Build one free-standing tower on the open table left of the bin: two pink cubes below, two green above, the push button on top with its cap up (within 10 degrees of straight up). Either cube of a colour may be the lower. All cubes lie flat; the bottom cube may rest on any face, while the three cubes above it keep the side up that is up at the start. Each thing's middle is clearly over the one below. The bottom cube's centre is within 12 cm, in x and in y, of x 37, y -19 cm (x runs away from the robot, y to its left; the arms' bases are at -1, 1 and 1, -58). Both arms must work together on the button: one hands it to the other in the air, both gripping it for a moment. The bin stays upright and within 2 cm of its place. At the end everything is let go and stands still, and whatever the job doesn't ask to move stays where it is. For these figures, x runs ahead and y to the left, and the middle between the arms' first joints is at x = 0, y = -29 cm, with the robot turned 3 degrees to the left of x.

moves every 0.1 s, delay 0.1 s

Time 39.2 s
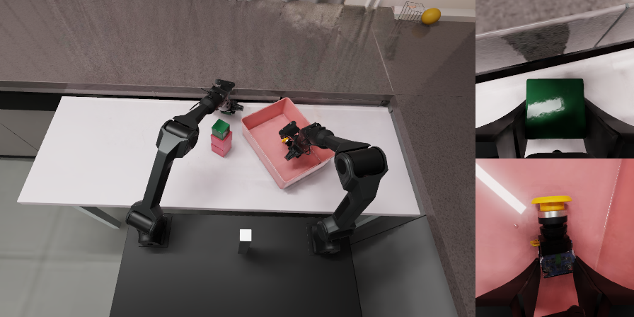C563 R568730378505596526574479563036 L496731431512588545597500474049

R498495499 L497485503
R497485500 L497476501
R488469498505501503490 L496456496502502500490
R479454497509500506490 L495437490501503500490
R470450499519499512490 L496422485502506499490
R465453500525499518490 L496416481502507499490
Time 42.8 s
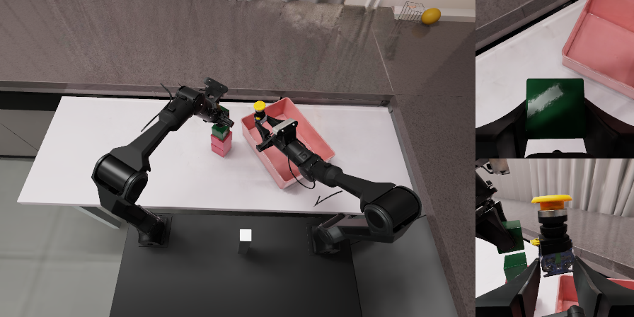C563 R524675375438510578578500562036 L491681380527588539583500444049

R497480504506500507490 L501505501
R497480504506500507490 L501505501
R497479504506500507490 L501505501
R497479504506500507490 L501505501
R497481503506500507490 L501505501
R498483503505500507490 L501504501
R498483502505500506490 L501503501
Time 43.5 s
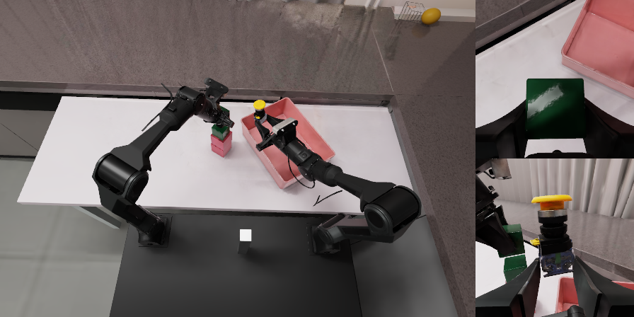C563 R524674375438508578578500562036 L492682380527588539583499444049

R498484502505500506490
R498484502505500506490
R498484502505500506490
R498484502505500506490
R498484502505500506490 L500505499501500501490
R498486502504500505490 L499510499
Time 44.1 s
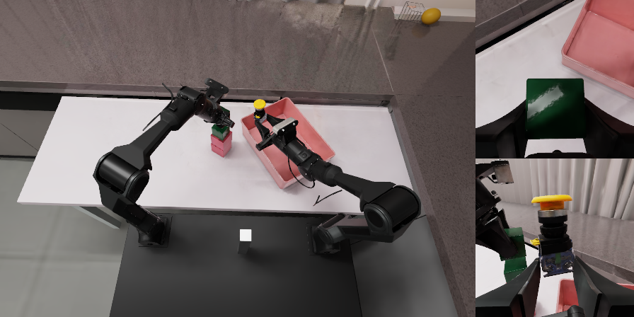C563 R524672376438506578578500562036 L492683380527588538583499444049

R499490501503500504490 L498517499502500501490
R499495501 L497520500
R499497500 L498515501
L498509501
L498504501502500501524
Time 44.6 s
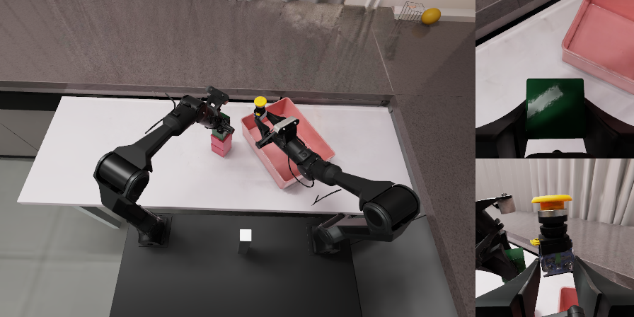C563 R524670376438502578578501562036 L492689380527588540583500444049

L497504499501500501524
L497503498500500501520
L497501500
L498499500
L498499500
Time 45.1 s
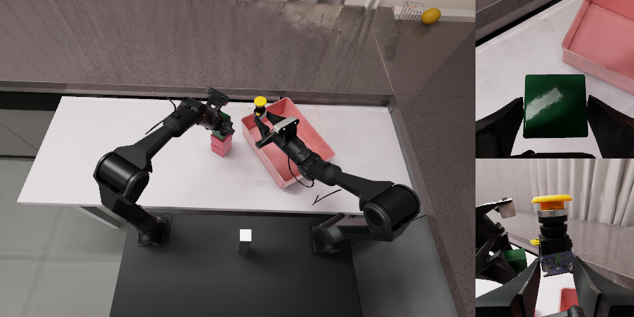C563 R523670376438502578578501562036 L492690380527588540583500444072

L498499500
L495490497
L493480494
L490469490504499499500
L487461487508498498500
L489455492517496492500
L491455496524495488500
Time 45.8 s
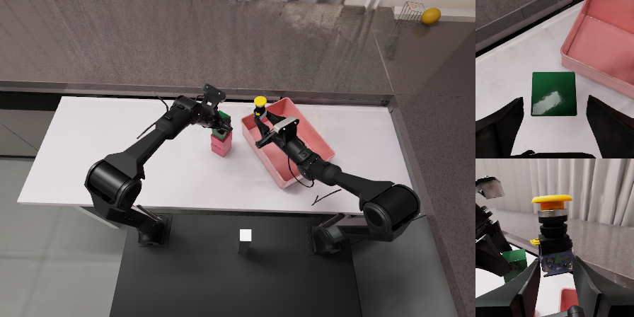C563 R523670376438502578578501562036 L490681377530584546583501444072

L499457500529496483487
L506457502533498479487
L517460500533502476494
L526463497532506474500
L538473492527512472500
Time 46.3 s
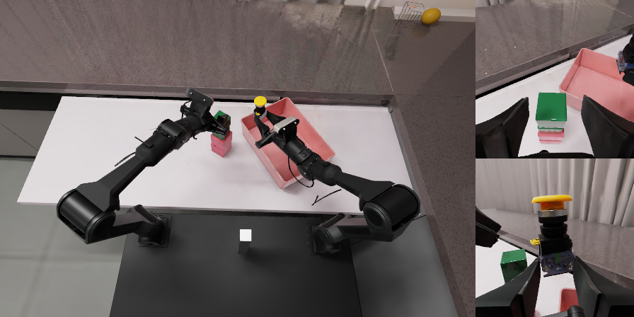C563 R523670376438502578578501562036 L493665375548546575584499446060

L546481487524517471500
L549488483519521471500
L548493481514522473500
L536495484508518478500
L525495488505514483500
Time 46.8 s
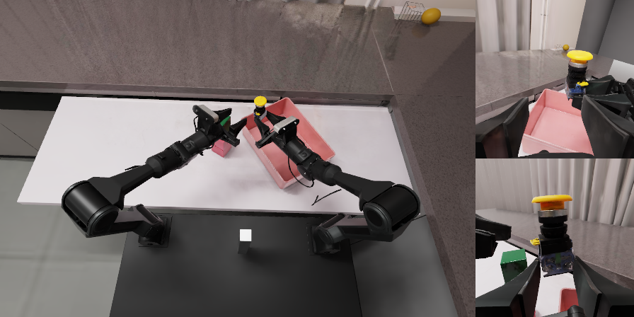C563 R523670376438502578578501562036 L509663369574509567567486427060

L514494493503508490500
L508494497502504494500
L504495499502502496500
L503496500501502497500
L503496500501501497500
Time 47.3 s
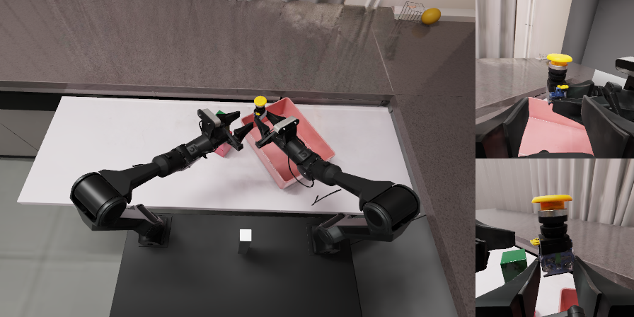C563 R523670376438501578578501562036 L512663367579502562561483423060

L502496501501501497500
L502496501501501497500
L502496501501501497500
L502496501501501497500
L501496501501500497500
L501496501501500497500
L502496501501501497500
L502495502501501497500
L501495502501500497500
L501495502501500497500
L501495502501500497500
L501495502502500497500
L501495502501500497500
L501495502501500497500
L501495502501500497500
L501495502501500497500
L501495502501500497500
L501495502501500497500
L501495502501500497500
L501495502501500497500
R499500499 L504490505503498498500
R497500498500499500490 L507485508504496499500
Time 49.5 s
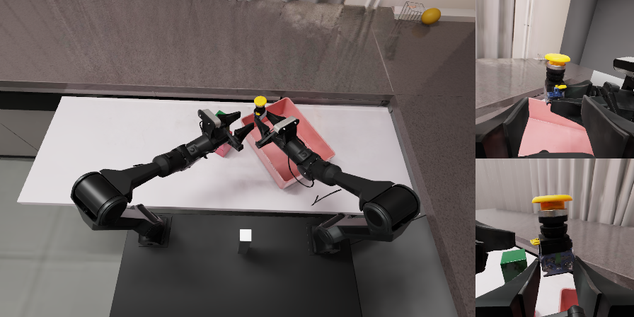C563 R523670376438501578578501562036 L513663367579501562561482423060

R496500498 L514479512506493500500
R496500497500498499490 L518477516506491501500
R496500497 L519482518505492501500
R495501497 L518488517503495501500
R495501496500498499490 L514493512
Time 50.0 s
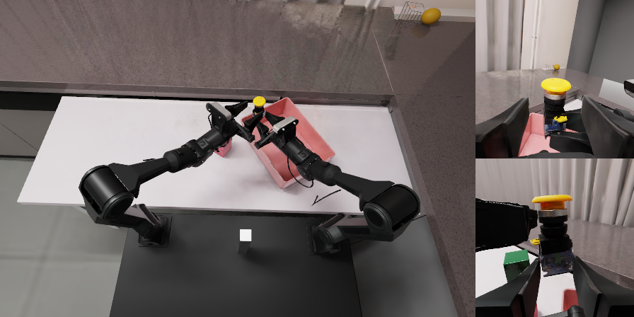C563 R522669375437501578578502563036 L520655374572496569568488428060

R495502496 L510495508
R497502497 L506495503501500501460
R498502498 L504495500502501501460
R499502499 L502494498502501500460
L501494498502501500472
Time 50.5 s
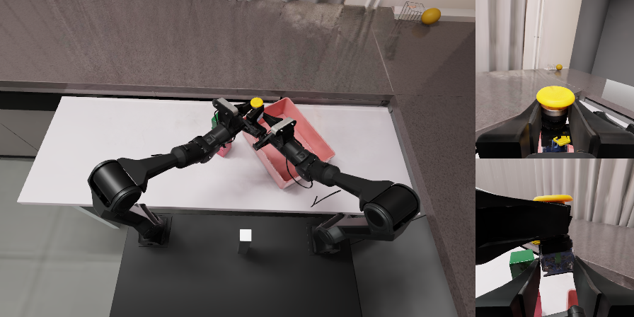C563 R520669374436501576576501564035 L522656376572497569569487428028

L501494499502501500472
L501494499502500500472
L501494499
L501493499
L501494499
L501494499
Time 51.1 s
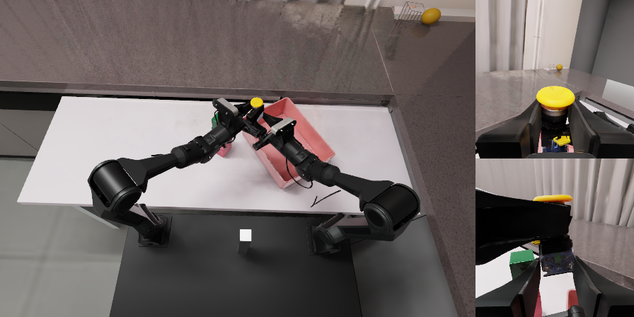C563 R520669374436501576576502564035 L522656376572497570569487429028

L501494499
L501494499
L501494499
L501494499
L501494499
L501494499
L501495499
L501495499
L500495499
L501495499
L501495499
L500495499
L501495499
L501495499
L500495499
L501495499
L501495499
L500495499
L500495499
L501495499
L500495499
R501501500500500500527 L500495499
R500501500500499500527 L501495499
